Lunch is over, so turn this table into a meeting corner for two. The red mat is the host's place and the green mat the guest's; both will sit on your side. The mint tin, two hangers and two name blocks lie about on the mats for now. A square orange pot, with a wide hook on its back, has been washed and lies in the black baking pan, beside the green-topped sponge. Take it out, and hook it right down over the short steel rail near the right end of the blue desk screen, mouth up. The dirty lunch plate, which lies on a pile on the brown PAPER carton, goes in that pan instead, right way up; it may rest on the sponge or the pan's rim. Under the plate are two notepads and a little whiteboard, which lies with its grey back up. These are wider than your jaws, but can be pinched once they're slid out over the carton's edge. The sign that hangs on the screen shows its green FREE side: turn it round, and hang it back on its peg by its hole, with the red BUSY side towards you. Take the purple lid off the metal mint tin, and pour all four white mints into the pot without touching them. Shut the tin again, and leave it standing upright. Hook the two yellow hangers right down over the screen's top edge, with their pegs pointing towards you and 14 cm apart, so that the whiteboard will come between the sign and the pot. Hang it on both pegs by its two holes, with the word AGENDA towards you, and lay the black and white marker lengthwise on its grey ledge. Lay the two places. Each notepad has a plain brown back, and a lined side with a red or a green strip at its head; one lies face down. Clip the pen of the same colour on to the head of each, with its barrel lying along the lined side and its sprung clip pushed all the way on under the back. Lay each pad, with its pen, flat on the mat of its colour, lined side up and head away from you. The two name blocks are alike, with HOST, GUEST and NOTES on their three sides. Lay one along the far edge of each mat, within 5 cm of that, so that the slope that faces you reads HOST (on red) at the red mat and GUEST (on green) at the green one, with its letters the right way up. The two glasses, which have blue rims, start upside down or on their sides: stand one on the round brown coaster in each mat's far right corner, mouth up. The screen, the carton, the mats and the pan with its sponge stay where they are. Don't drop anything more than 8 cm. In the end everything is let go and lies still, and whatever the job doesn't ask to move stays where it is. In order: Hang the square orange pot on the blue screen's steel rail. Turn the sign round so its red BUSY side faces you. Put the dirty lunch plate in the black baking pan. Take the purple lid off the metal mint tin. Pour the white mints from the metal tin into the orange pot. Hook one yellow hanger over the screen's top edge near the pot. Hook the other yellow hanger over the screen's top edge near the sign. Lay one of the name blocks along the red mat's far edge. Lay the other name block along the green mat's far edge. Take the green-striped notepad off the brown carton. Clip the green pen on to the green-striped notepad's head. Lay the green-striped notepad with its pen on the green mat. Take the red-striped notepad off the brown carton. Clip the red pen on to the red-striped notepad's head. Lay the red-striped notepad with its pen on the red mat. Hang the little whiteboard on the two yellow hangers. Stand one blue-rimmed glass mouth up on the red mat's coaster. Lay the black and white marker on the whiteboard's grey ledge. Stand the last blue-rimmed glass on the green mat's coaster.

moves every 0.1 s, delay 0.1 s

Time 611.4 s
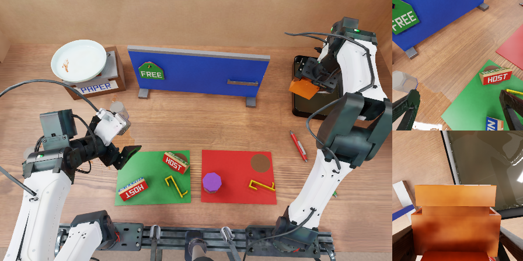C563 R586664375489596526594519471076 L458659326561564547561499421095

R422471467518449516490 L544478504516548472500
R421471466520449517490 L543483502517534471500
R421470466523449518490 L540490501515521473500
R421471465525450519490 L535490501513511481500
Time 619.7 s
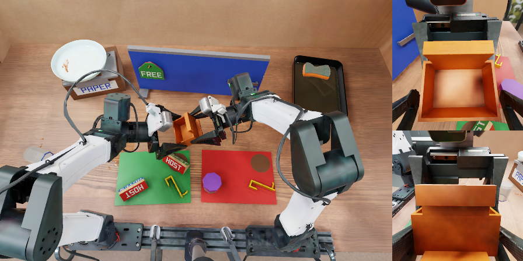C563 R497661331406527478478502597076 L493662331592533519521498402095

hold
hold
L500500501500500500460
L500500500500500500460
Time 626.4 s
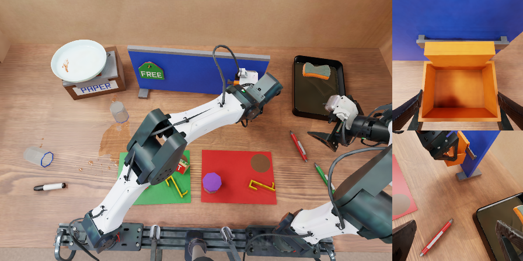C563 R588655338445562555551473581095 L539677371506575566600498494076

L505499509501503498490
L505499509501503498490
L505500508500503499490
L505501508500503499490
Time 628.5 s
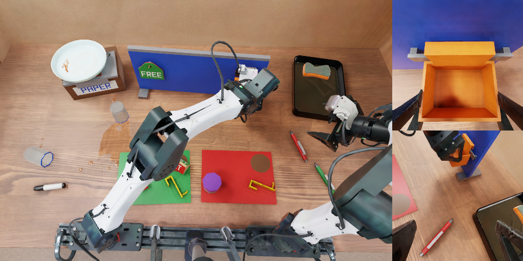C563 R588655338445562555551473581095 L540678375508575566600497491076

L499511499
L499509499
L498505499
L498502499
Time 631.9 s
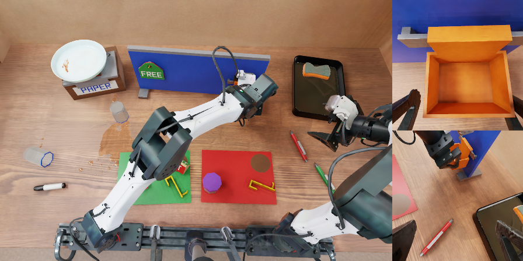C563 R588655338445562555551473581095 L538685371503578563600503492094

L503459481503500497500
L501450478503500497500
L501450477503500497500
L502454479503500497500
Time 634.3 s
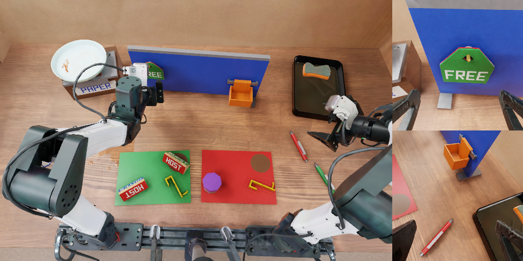C563 R588655338445562555551473581095 L460665380503538592600499497094

L506499499501505501500
L505499499501505501500
L504499498500504500500
L503499499
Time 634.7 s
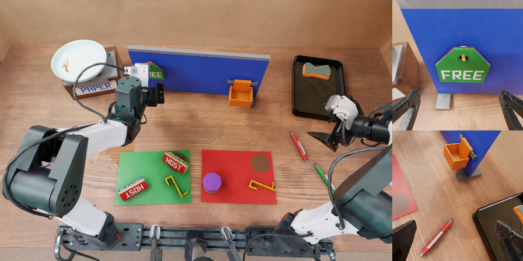C563 R588655338445562555551473581095 L461665380506538592600500493094

L502498499
L500498499
L499498499
L499498500
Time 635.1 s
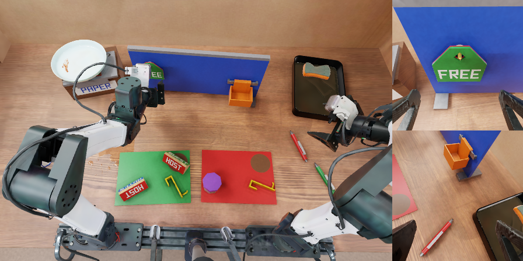C563 R588655338445562555551473581095 L462665380508538592600499492094

L499498500
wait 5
L501498509501499500500
L502496517502499500500
L503496519
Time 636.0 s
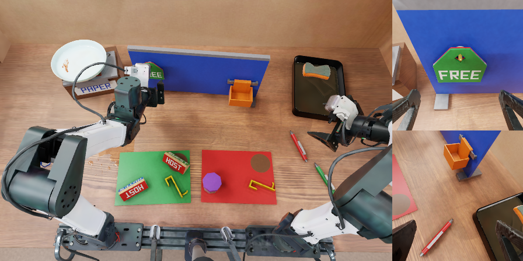C563 R588655338445562555551473581095 L462664380508537592600499492094

L503498521
L502502520
L501503517
L501503516
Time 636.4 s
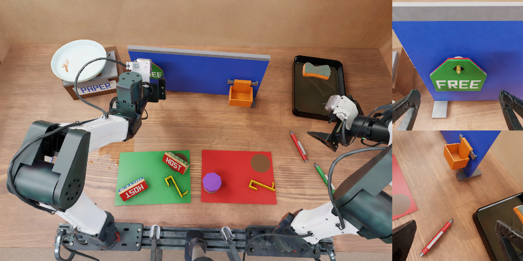C563 R588655338445562555551473581095 L463664384508537593600499492094

L501503516
L501502517
L500505514
L500506511
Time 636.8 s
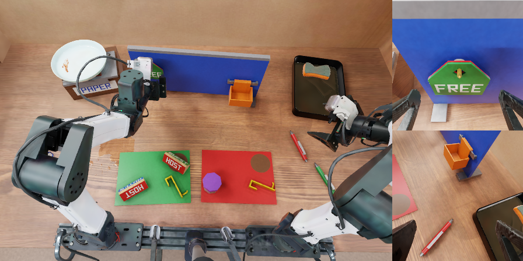C563 R588655338445562555551473581095 L463665386507537592600499492094

L500508508500500501500
L500507507
L501506507
L501505507
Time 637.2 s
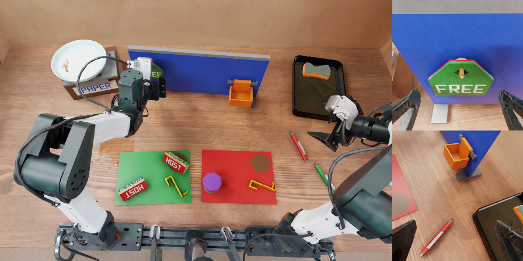C563 R588655338445562555551473581095 L462666387507537593600500493094

L501505507
L502505507
L502505507
L501502506
L501497505
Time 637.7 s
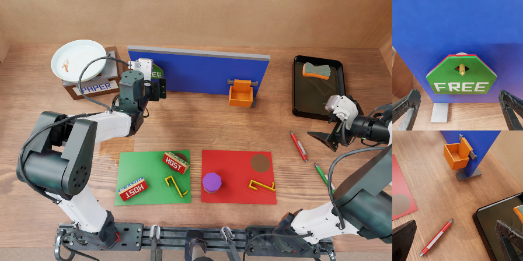C563 R588655338445562555551473581095 L462668387507539592600500493094

L501496504
L501498502
hold
L500502503
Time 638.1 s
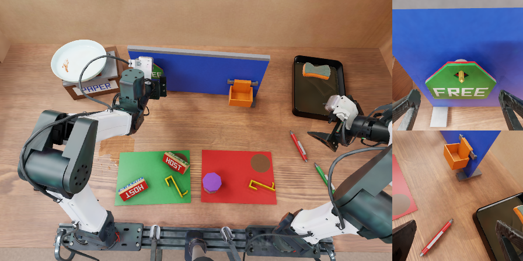C563 R588655338445562555551473581095 L463667388507537593600500492094

L500503505
L500503505
L500502505
L500502507
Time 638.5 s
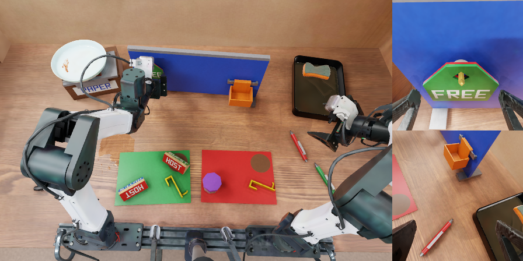C563 R588655338445562555551473581095 L463668390507538592600500493094

L500501506
L500501503
hold
hold
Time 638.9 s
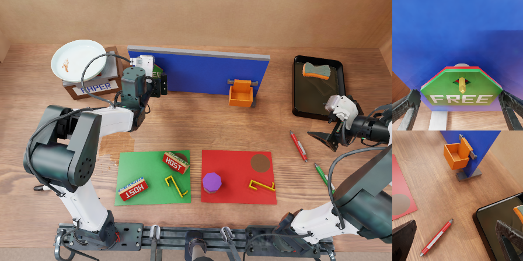C563 R588655338445562555551473581095 L463668391507538592600500493094

hold
L500500500500500500460
L500500500500500500460
L500500500500500500460
L500500500500500500460
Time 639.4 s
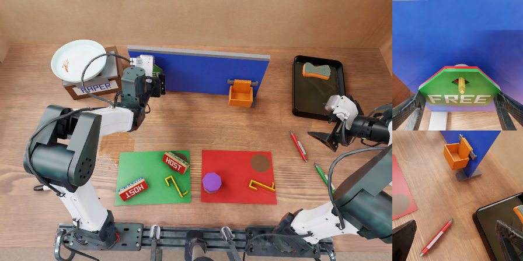C563 R588655338445562555551473581095 L463668391507538592600500492081

L500500500500500500460
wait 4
L506490498502501499490
L512481495503502499490
L509488487501501500490
L504494482500500501490
L501500478498499501490
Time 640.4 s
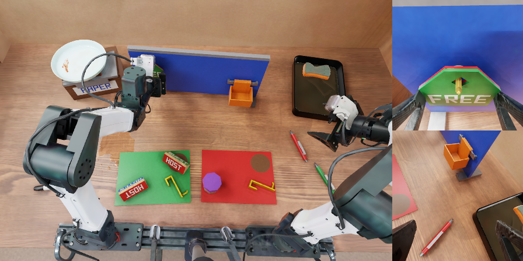C563 R588655338445562555551473581095 L464667390508537593600500492081

L500504476
L500501476
L502500480
L502500481
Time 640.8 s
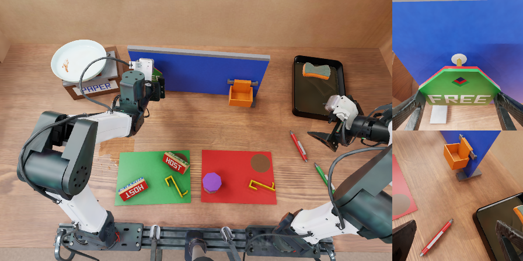C563 R588655338445562555551473581095 L463668386507538592600501492081

L501499482
L499498483
L498493492501499499490
L497491499
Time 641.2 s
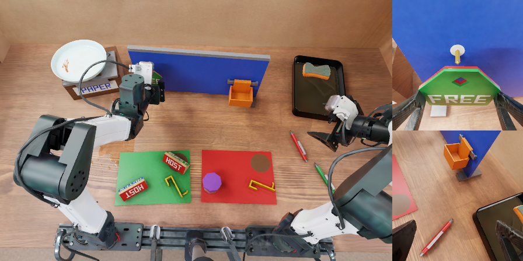C563 R588655338445562555551473581095 L463668384508539592600501491081

L497491499
L500491499
L500490499
L499490499
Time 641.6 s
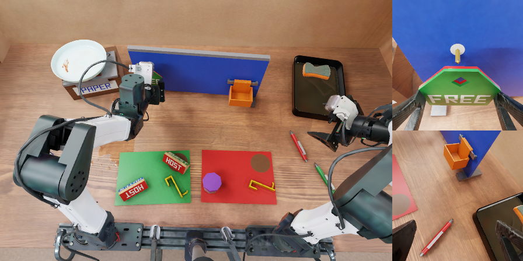C563 R588655338445562555551473581095 L463668384508539592600501491081

L499490499
L499490499
L500490499503499499490
L500490500503499499490
L499494499
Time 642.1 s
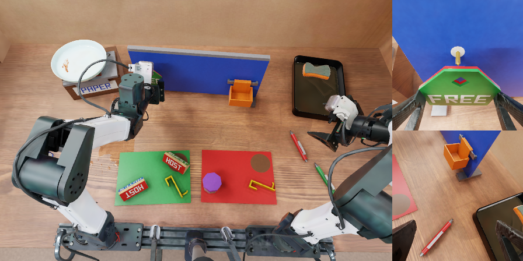C563 R588655338445562555551473581095 L463667384508539592600501491081

L500497499
hold
hold
hold
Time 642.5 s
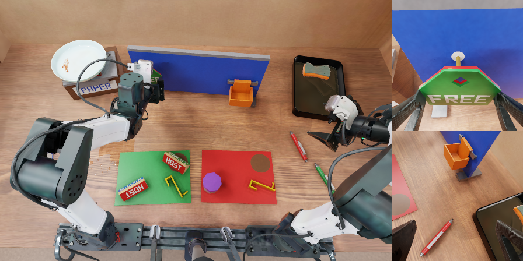C563 R588655338445562555551473581095 L463665384508537592600500492081

L500502499
L500503499
L499503499
L499503499
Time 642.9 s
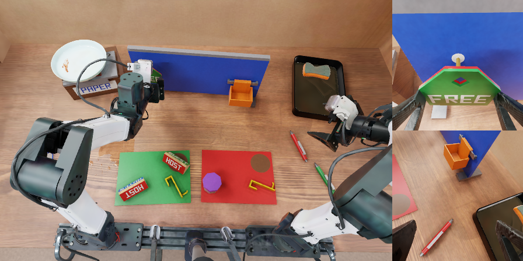C563 R588655338445562555551473581095 L463665384507537593600500492081

L499503499
L500503499
L500503499
L500503499
L499503499
L500503499
L500503499
L500503499
R483501500492498506500 L513498493504509502490
R465501499483496512500 L526494486509517504490
R445493501474496520500 L542491475514529506490
R437482504469498523500 L558487467518538509490
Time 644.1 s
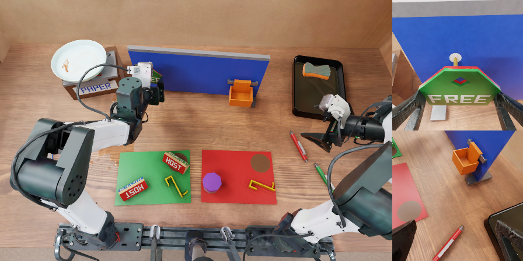C563 R577656337434562542549493587095 L466663381515527595599502484081

R434475505466501524500 L568492461519544511490
R433474505463503525500 L573499458518547512490
R433475505460503525500 L573501456519548513490
R432474506459503525500 L573505454519548514490
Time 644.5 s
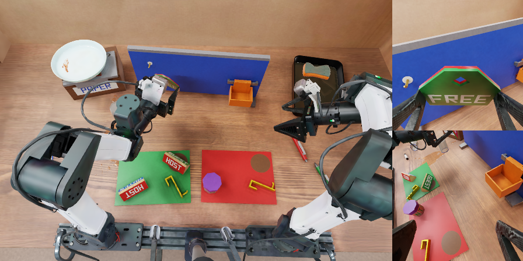C563 R554650337417553516541539582095 L484656369551505586584518449081

R434482504462504523500 L574497455522548514490
R437489501464504521500 L574487458526548513490
R450493500477504514500 L572486458526548512490
R462497499486504508500 L569487457526547511490
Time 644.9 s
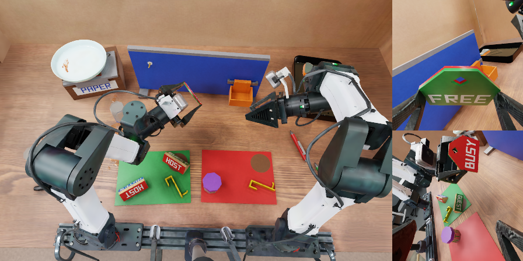C563 R534647339407537502529569566095 L505652357583495555552540425081

R482493502492505503500 L555493457520540509490
R495484502496505501500 L541500460515532507490
R501484502499504500500 L524503473509521505490
R501487501 L514505485505513503490
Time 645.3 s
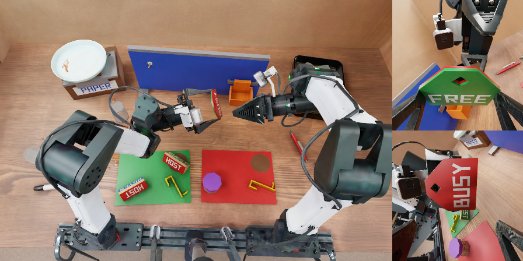C563 R530648340406535503530575559095 L518649344597493525524556421081

R500488501 L508504494502507502490
R500488501503501500500 L507504497501505502490
R500488501504500500500 L507504498501504502490
R500488501505500500500 L507502499501504501490
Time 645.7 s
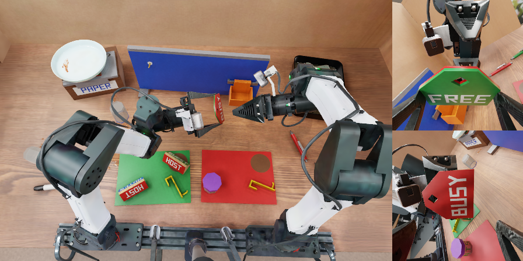C563 R530648340406535503530576558095 L519650343598495521521557421081

R500489501505500500500 L505502499501504501490
R500491501504500500500 L503503500
R500494502 L501502499
R500498502
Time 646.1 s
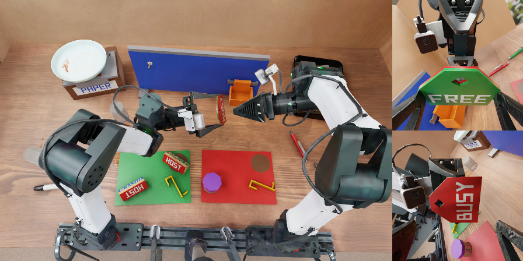C563 R530645340407535504531573561095 L520650342598495518517558421081

hold
hold
hold
R496502500
R491503500501500501500
